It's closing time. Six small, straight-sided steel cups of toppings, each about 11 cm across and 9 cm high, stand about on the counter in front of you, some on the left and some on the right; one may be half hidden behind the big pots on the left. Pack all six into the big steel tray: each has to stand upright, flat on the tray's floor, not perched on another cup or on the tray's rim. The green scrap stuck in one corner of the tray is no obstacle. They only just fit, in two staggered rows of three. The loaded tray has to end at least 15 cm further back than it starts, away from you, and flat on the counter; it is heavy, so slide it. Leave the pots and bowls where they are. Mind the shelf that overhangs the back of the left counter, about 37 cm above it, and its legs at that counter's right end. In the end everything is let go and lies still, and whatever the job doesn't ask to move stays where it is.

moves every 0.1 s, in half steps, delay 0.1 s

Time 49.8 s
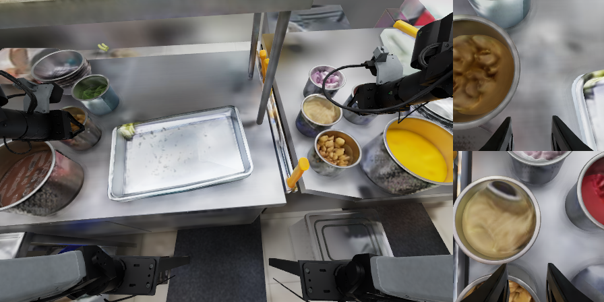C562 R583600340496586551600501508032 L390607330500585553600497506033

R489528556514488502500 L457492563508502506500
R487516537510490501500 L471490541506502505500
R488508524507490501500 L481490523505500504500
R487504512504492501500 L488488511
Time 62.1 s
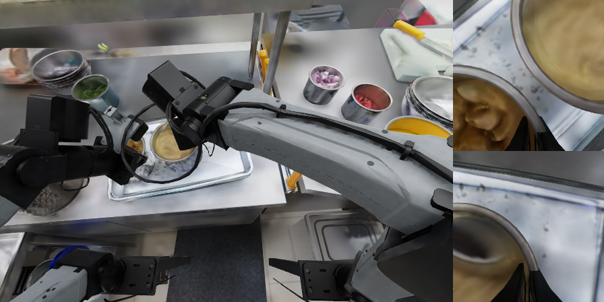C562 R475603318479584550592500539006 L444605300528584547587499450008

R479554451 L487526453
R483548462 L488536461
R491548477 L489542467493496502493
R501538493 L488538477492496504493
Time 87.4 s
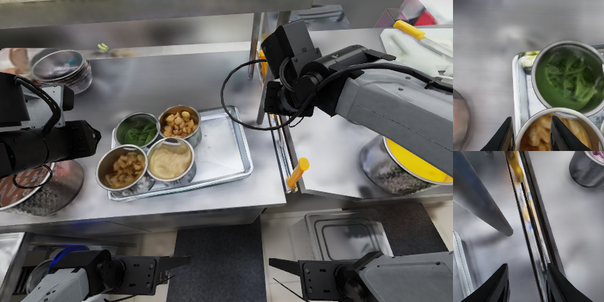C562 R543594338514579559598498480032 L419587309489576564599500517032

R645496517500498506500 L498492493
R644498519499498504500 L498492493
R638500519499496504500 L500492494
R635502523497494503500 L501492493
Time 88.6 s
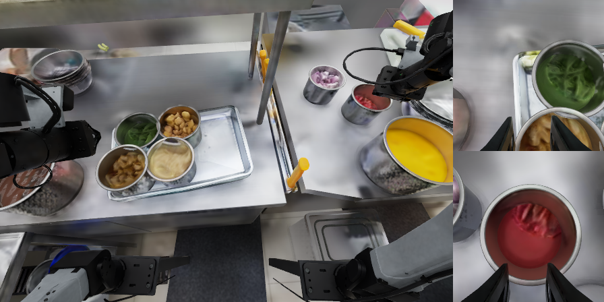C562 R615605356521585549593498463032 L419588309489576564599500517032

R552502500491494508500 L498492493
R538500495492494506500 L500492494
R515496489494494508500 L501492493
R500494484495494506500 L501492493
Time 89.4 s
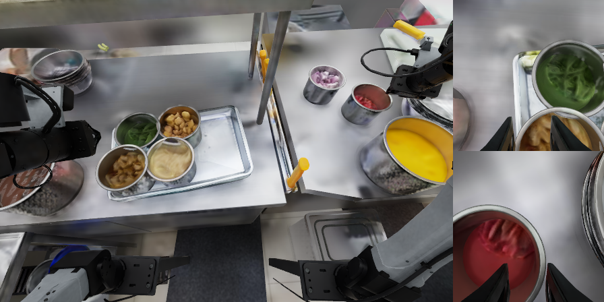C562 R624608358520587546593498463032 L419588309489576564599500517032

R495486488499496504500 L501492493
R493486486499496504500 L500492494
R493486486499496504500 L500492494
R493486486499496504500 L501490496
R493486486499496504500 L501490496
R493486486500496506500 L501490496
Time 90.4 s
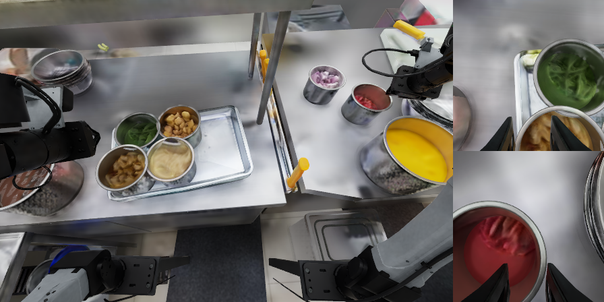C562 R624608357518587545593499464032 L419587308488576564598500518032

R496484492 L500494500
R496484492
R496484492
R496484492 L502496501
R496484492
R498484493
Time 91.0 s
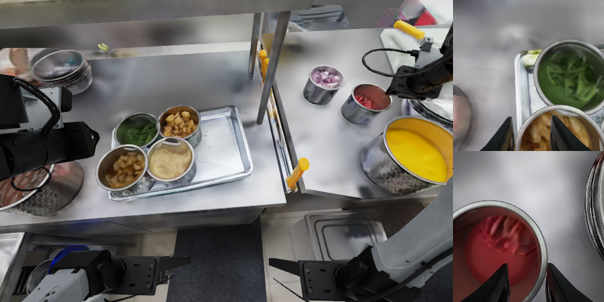C562 R624608357517588545593500465032 L419587308488576564598500518032

R498484493 L499496502
R498484496
R498484496
R497484497
R509504505
R521524512
R529548519
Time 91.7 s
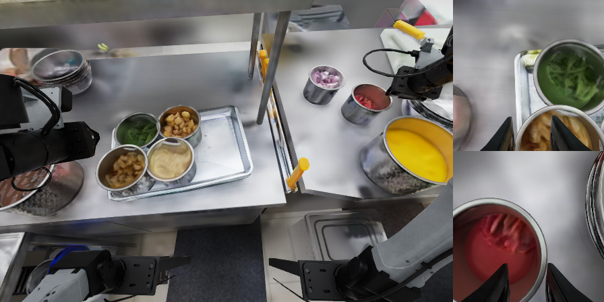C562 R625608357517587546594500465032 L419587308488576564598500518032

R532572524
R523588522
R513590516 L502496501
R507566511
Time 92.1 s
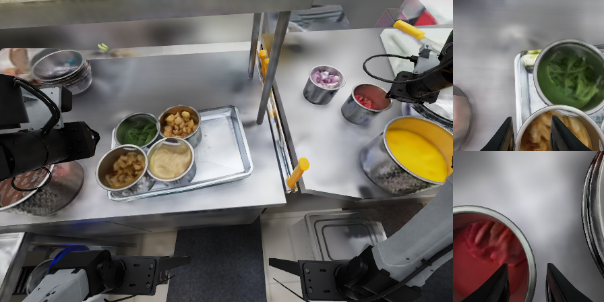C562 R628616358517587545593500464032 L419587308488576564598500518032

R505538512
R507524514
R505522510
R503524505
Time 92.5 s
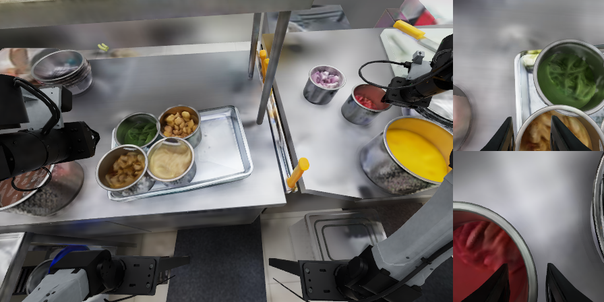C562 R628618359517587547594500465032 L419587308488576564598500518032

R503526505
R502526504
R502526504
R502526504
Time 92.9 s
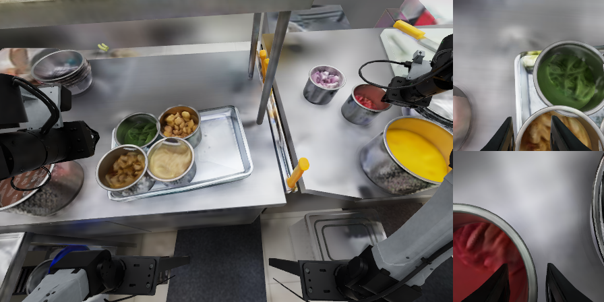C562 R628618359518587547594500465032 L419587308488576564598500518032

R502526504
R502526504
R502526504
R500524503
R500520500
R500510500
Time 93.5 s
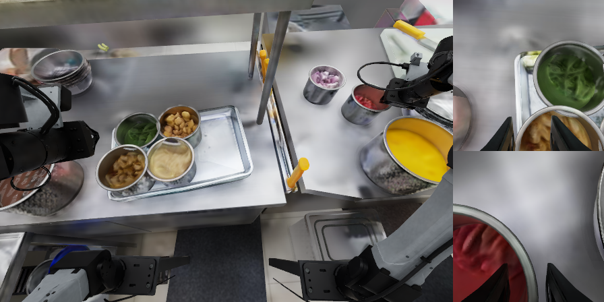C562 R629621360517587546594500465032 L419587308488576564598500518032

R500504500
hold
hold
R500504500
hold
R500504500
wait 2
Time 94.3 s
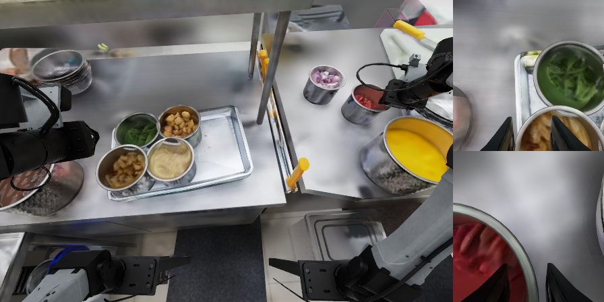C562 R629621360517587546594500465032 L419587308488576564598500518032

hold
hold
R500500500498500499468
R500500500500500500468
R501500498498500499488
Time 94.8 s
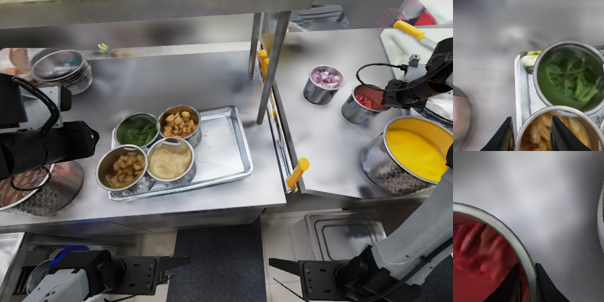C562 R628621360516587547594501465008 L419587308488576564598500518032

R503500497498500499493
R503500497498502499493
R503500497498502499493
R503500497
R503500497
R503500497
R503500497
R507446511510500495493
R509392523521500491493
R486366517525500489493
R463342510532500487493
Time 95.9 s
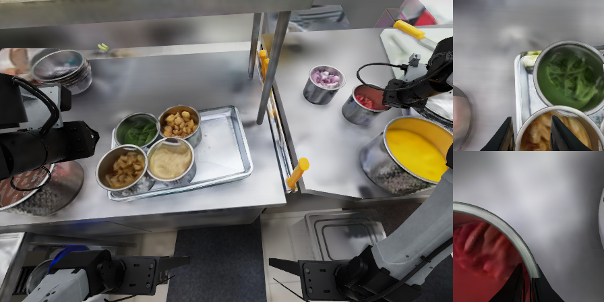C562 R628620359517588545594500465008 L419587308488576564598500518032

R423338492533500486493
R386336477533500489493
R362344478535500490493
R359360481536500491493
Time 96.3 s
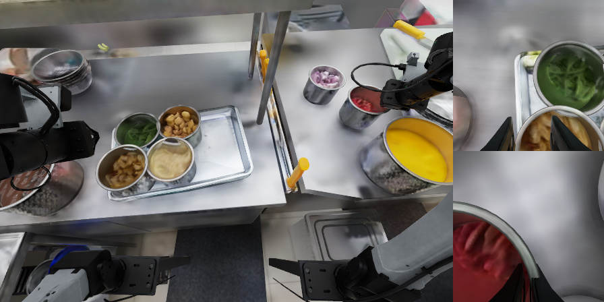C562 R613612350519588544594497466008 L419587308488576564598500518032

R367378477535504493493
R376388474534508494493
R376394474532512496493
R371394473533514499493
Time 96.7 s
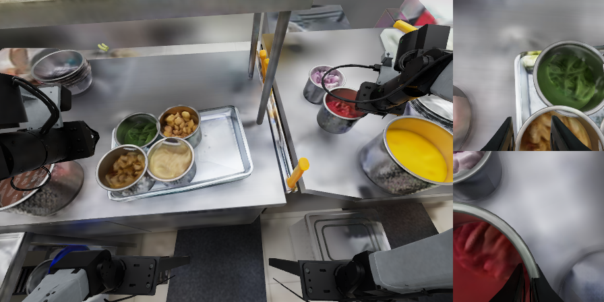C562 R587606341520587546595495469008 L419587308488576564598500518032

R365402470531514500493
R364410466528516500493
R365418465527520502493
R366424463524522502493
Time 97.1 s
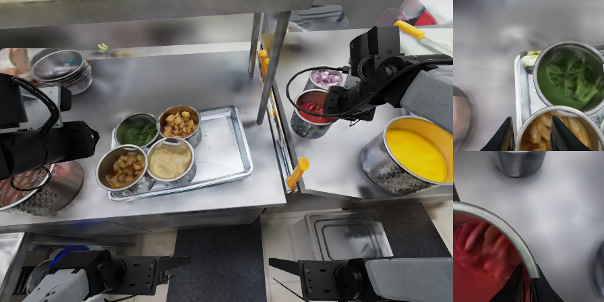C562 R562602333521586547595494470008 L419587308488576564598500518032

R371428464525526505493
R372428465523528507493
R375426478525530508493
R370430490525532508494
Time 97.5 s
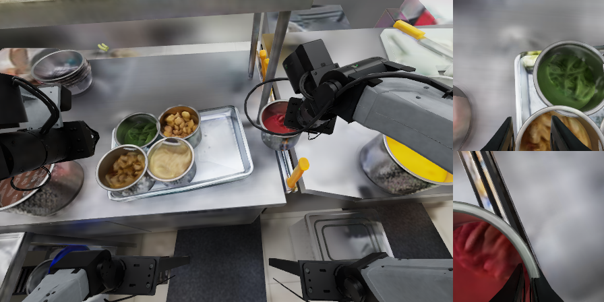C562 R541601325522587545594492468008 L419587308488576564598500518032

R377440493523532507494
R386448490520532507494
R408450491519530505494
R424450494519528505494
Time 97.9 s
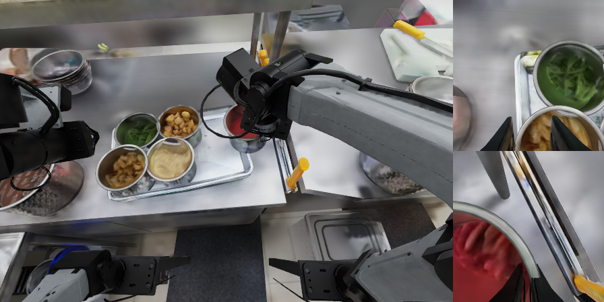C562 R519600322524587543592494461008 L419587308488576564598500518032

R447452497519526505494
R462452499517522504494
R482452503517516504494
R496448507519512503494
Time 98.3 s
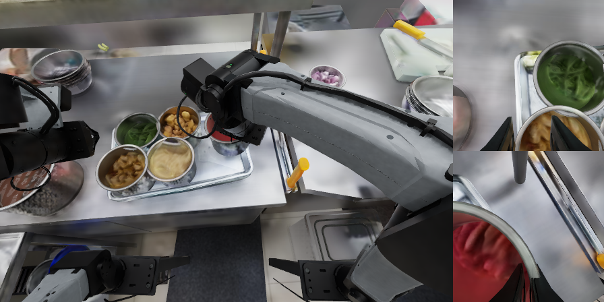C562 R510602320527588540589494454008 L419587308488576564598500518032

R504446511519510503494
R502446513520508501494
R501444514521506502494
R500446516521504502494
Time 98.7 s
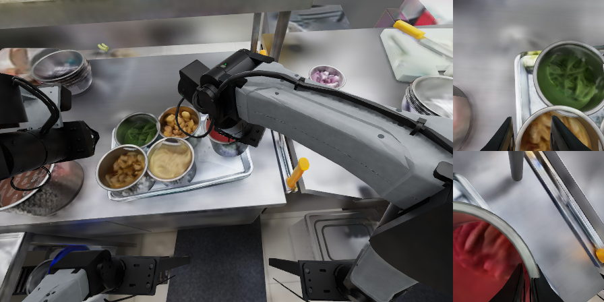C562 R510601319528588539588494452008 L419587308488576564598500518032

R500448516520504501494
R500448516520504501494
R500446516521504502494
R500446516521504502494
R500446516521504502494
R500446516521504502494
R500446516521504502494
R500446516521504502494
R500450516519504503494
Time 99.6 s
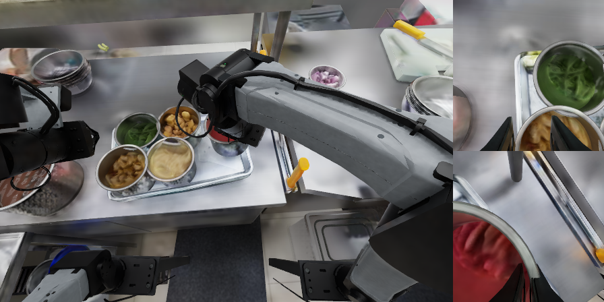C562 R510600320528587541587494451008 L419587308488576564598500518032

R501456511516502503494
R503468505512502502494
R506476502507500501494
R504476501506500502494
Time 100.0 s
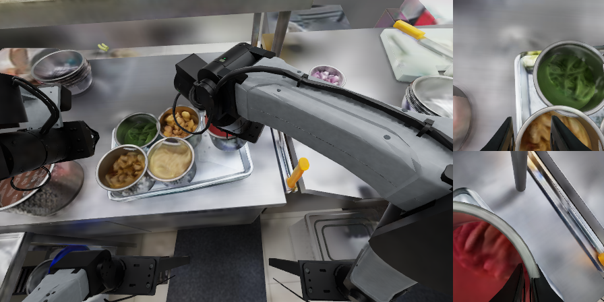C562 R510598321529585544587496451008 L419587308488576564598500518032

R504478501506500502494
R488490508503500505494
R471502512499500507494
R458516519495500509494
R446538520491500508494
R457562511489500507494
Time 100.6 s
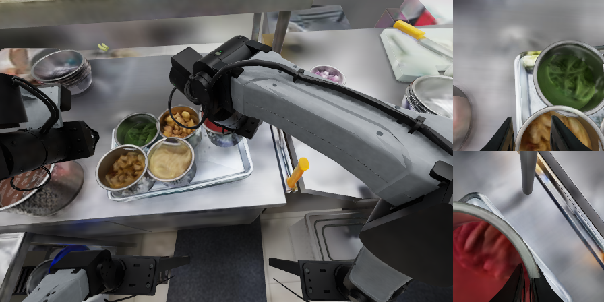C562 R506598325527585545587499450008 L419587308488576564598500518032

R471572504488500505494
R486564517490500505494
R496556536495500506494
R500554552496500505494
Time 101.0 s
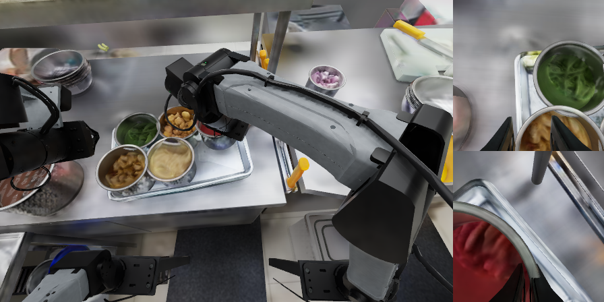C562 R502605326526587542587498450008 L419587308488576564598500518032

R507550566496498505494
R508548559
R500542550498496506494
R493528530500494506494
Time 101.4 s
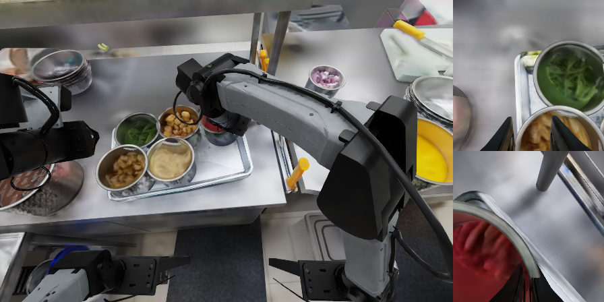C562 R504611334526587541586498449008 L419587308488576564598500518032

R493526518497494503494
R494526513496496502494
R494526513496496502494
R494524513
R494526513
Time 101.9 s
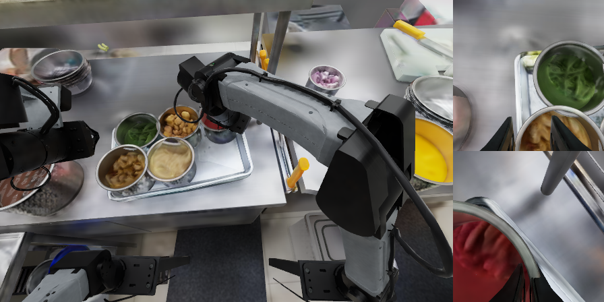C562 R504612335526587541586499449008 L419587308488576564598500518032

R494526513
R494526513
R494526513
R494526513
R494526513
R495526512
R494526510
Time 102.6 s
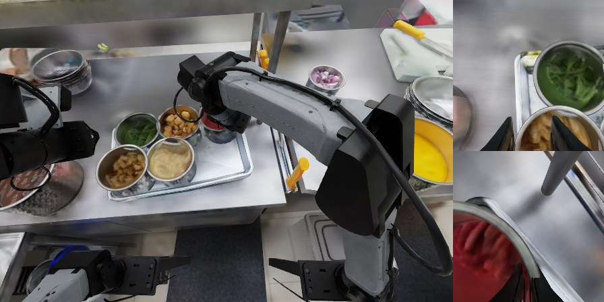C562 R504611335525588541587498450008 L419587308488576564598500518032

R494524510
R494524510
R490496505502498501526
R484466500502498501526
R486426488503498500519
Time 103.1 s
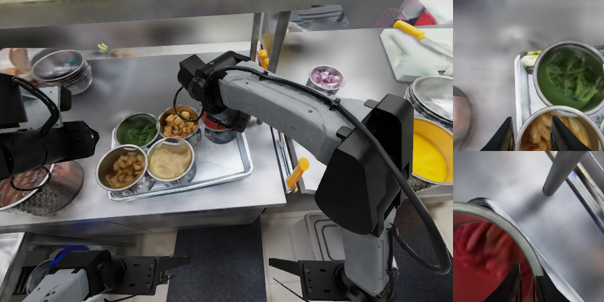C562 R502609338523587543587502450032 L419587308488576564598500518032

R498398465500498494500
R527402455502496488500
R555422441500492482500
R604450441501488474500
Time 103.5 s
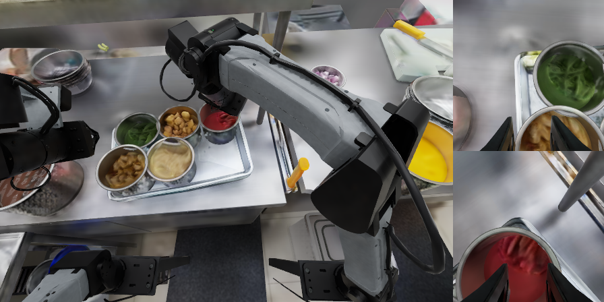C562 R503595337522584550587506452032 L419587308488576564598500518032

R634452453509484474500
R652460481515478479500
R656466514523476482500
R647482540522472487500
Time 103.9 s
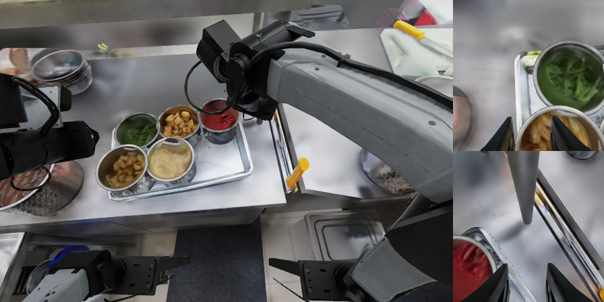C562 R524590335525578556590502457032 L419587308488576564598500518032

R632498551517466489500
R619508564511462491500
R607516569507458495500
R594520574501454498500
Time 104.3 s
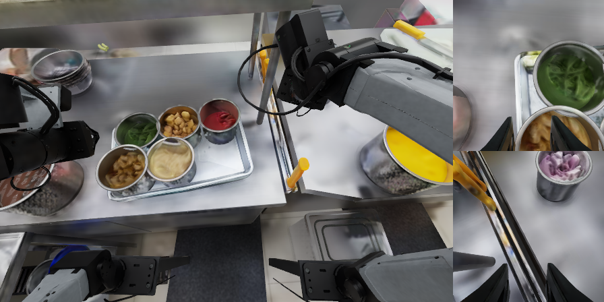C562 R550591346526572564593499463032 L419587308488576564598500518032

R587524573499452502500
R580534578496452502500
R574550583490450502500
R567548588490450505500
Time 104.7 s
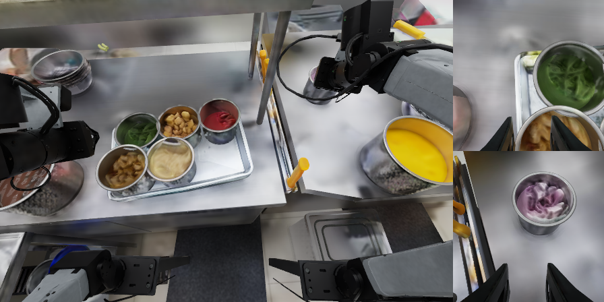C562 R574595361518572567597498477032 L419587308488576564598500518032

R564540588492452506500
R556534579492454506500
R550536571489458507500
R533542551485460508500
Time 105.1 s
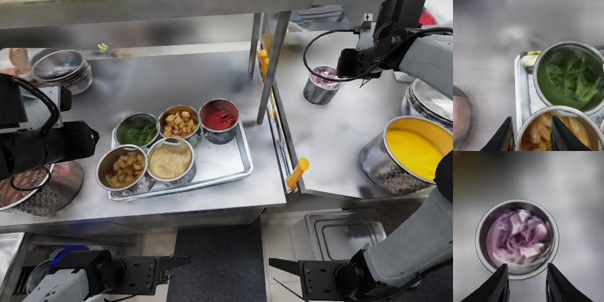C562 R591598378510571570599496490032 L419587308488576564598500518032

R522548536482464509500
R507550516481470510500
R498548506480474512500
R484540491480478512500
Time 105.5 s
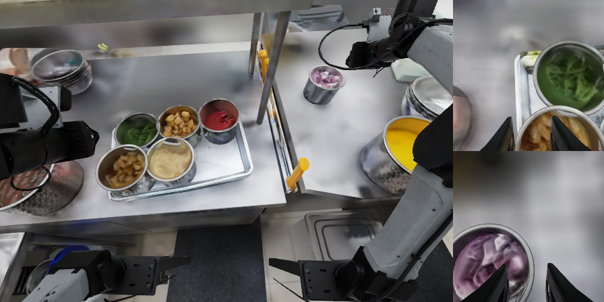C562 R599601386505573568600495499032 L419587308488576564598500518032

R473534482483482511500
R467530474484486513500
R468528476487488512500
R468526479487490512500
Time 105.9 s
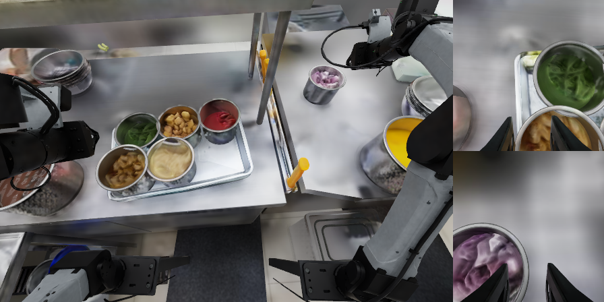C562 R599602386503574567600495501032 L419587308488576564598500518032

R470526480487490512500
R471526478488490511500
R470524480490490512500
R471524481490492512500
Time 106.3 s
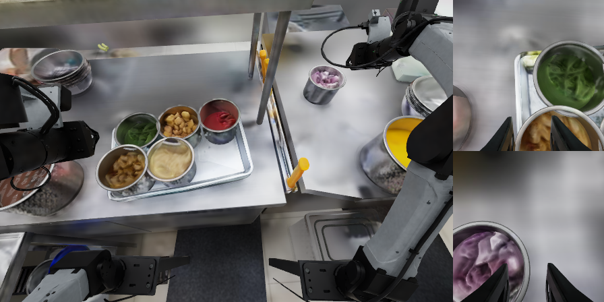C562 R599602386502574567600495502032 L419587308488576564598500518032

R471524481490492512500
R471524481490492512500
R471524481490492512500
R471524481490492512500
R471524481490492512500
R474524481488492511500
R480520483491494508500
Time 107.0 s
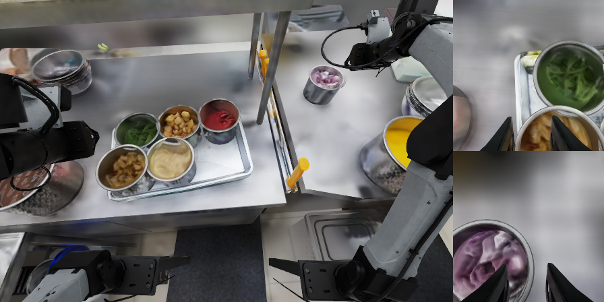C562 R597604385498576565600499504032 L419587308488576564598500518032

R488514487493496505500
R491510492
R494508492
R494506495
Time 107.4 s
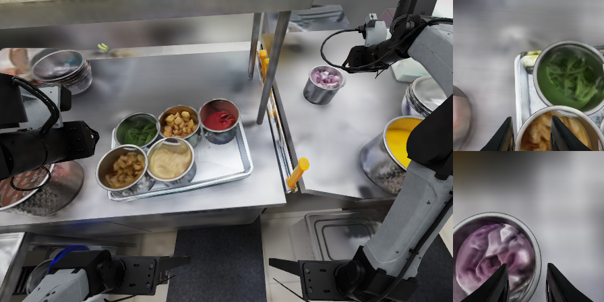C562 R596605384497577564600500505032 L419587308488576564598500518032

R494506495
R494506495
R497506495
R497506495
R494506495
R501526508
R509546521
R512568529
R516580534
R514566527
R513546524507500498500
